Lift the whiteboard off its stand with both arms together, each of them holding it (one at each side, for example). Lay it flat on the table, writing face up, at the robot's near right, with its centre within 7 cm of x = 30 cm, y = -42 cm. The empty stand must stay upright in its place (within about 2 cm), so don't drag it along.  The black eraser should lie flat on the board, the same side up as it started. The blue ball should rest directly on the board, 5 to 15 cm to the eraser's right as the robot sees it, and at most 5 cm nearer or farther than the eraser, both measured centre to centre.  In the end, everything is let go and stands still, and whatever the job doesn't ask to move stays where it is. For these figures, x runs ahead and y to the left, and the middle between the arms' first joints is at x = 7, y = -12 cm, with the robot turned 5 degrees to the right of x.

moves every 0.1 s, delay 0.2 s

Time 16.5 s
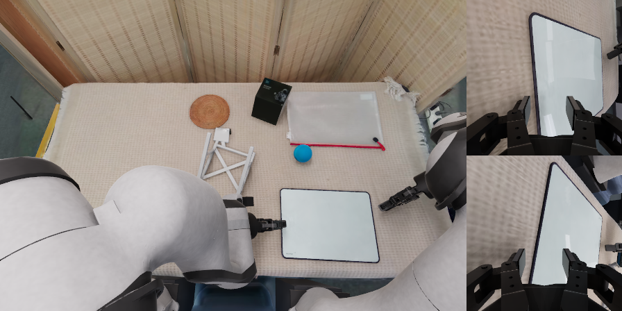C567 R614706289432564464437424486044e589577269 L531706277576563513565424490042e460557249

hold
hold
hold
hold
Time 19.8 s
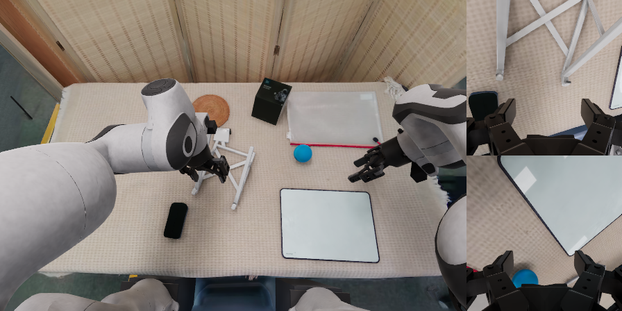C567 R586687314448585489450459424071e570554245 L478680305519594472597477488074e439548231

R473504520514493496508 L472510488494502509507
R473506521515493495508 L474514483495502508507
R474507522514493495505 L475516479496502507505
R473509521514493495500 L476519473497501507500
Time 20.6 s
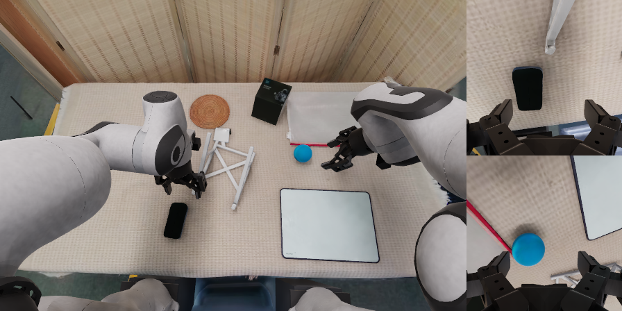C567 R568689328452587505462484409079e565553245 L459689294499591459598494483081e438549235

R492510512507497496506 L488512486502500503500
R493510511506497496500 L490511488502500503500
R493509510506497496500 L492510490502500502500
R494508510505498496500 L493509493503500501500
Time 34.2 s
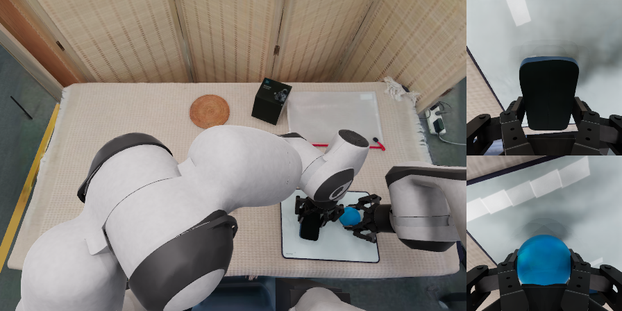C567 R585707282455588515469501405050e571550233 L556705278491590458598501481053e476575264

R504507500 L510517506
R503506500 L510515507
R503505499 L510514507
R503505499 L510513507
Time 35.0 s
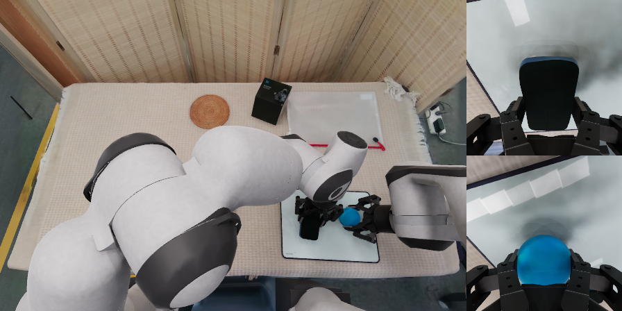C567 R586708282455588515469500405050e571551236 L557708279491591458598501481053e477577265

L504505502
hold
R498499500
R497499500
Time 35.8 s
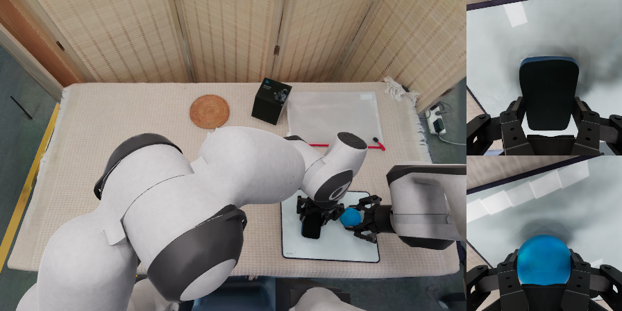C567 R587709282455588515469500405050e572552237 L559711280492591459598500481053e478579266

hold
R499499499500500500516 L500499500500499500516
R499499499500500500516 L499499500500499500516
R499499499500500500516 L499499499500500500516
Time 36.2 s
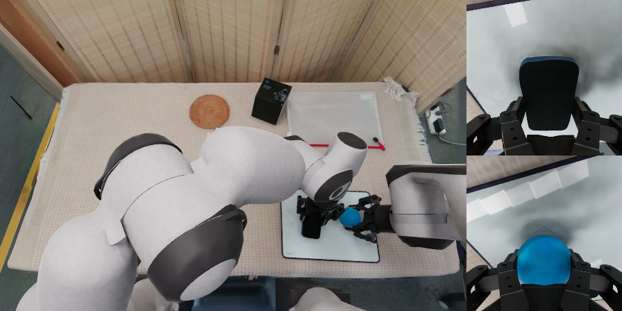C567 R587709282455588515469500405050e572552237 L559711280492591459598500482053e479579266

R499499499500500500509 L499499499499500500510
hold
L499499499
L499499499
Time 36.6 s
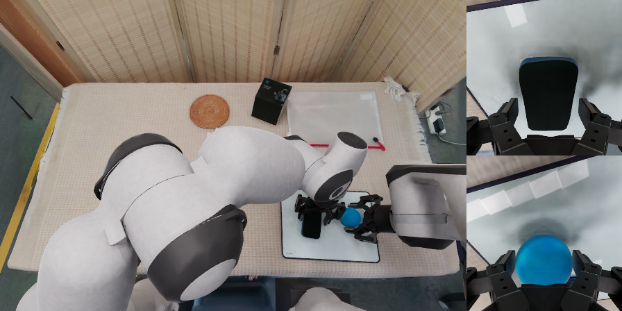C567 R587709282455588515469500405066e572552237 L559710280492591459598500482069e479579266

L499499499
L499499499
L499499499
L499499499
L499499499
R503492500 L499492501
R505485499 L499485504
R512466496500500500509 L501465511500500500508
R517449495500501501509 L502447517500500500508
R521435494501502501513 L502433521500500500512
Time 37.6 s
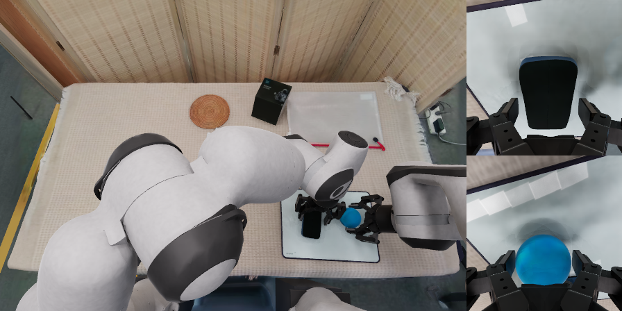C567 R588707282456589513471500404068e571551234 L559709280492591458598500482070e478578266

R523428492502503501507 L501426522500500500506
R519438492502503501507 L500439518500500499507
R514452492502503500500 L499454512
R509471494 L498475505
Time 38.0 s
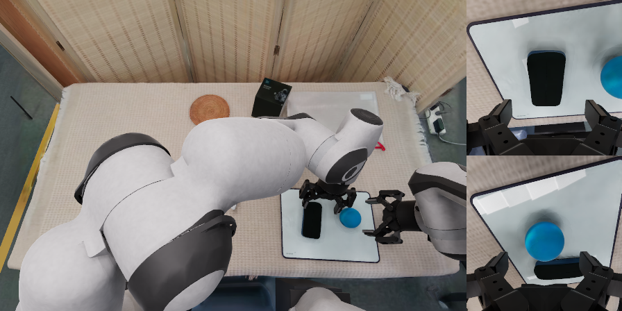C567 R594692280455588513472499404083e567548217 L561692287492591459598501482083e475574264

R505487494 L497490500
R502496494 L497497498
R502501493497501501500 L497499497
R502501494497501500500 L497499498
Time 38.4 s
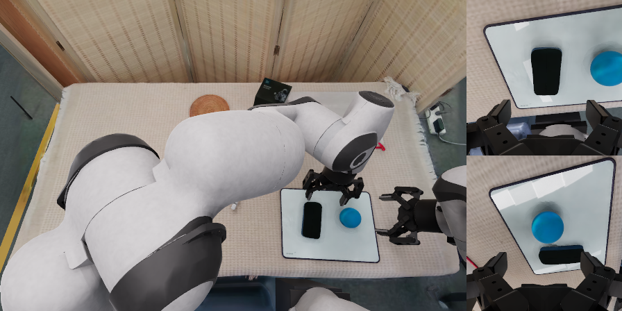C567 R596682280455588516470503405085e562548204 L561683290492591459598500482085e473571262

R503500494497501500500 L497499498
R504500496 L497499498
R503500497 L498499499
L498499499
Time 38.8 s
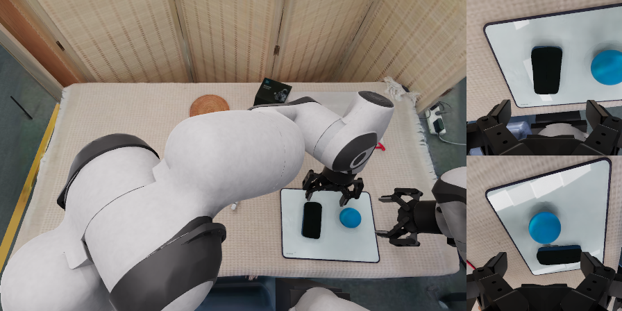C567 R596682279455588515470501405085e562548204 L561683289492591459598500482085e473571262

L498499499
R500499502
R500499502
R501499502
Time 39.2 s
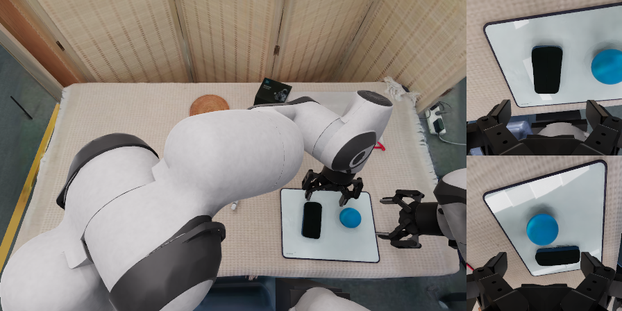C567 R596682278455588515469500405085e562548204 L561683289493591458598500482085e473571262

R501499501
hold
hold
hold
hold
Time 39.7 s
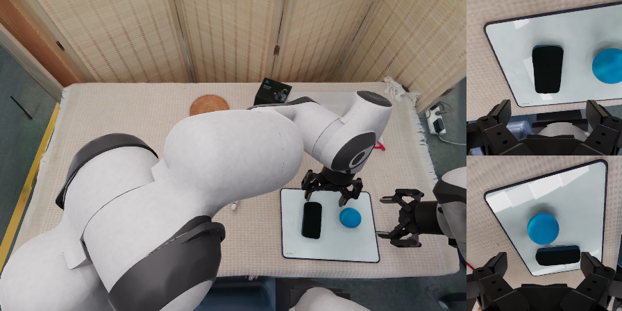C567 R596682279455588514469500405085e562548204 L560683289492591458598500482085e473571262

hold
hold
hold
hold
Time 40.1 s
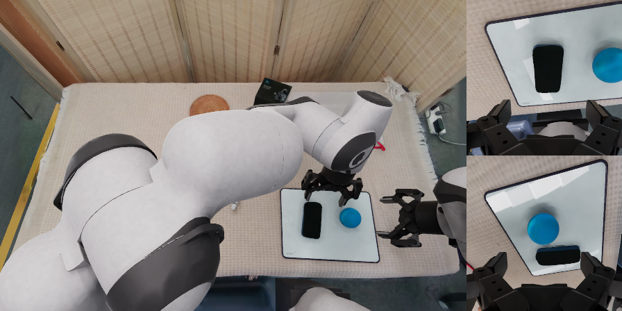C567 R596682279455588514469500405085e562548204 L560683289492591458598500482085e472570261

hold
hold
hold
hold
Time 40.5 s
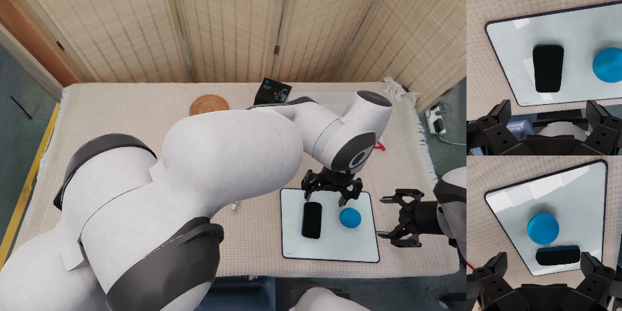C567 R596682279455588514469500405085e562548204 L560683289492591458598500482085e472570262

hold
hold
hold
hold
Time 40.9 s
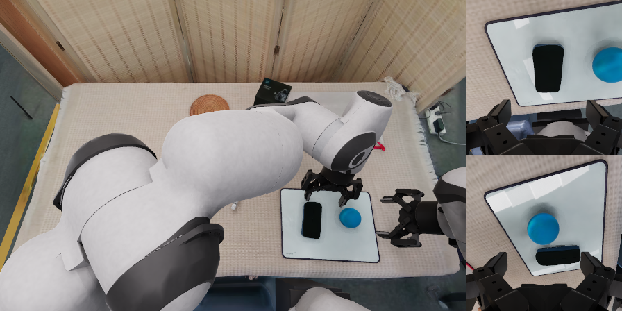C567 R596682279455588514469500405085e562548204 L560683289492591458598500482085e472570262

hold
hold
hold
hold
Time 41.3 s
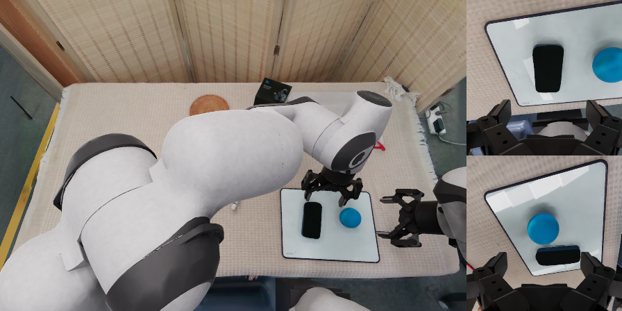C567 R596682279455588514469500405085e562548204 L560683289492591458598500482085e472570262

done
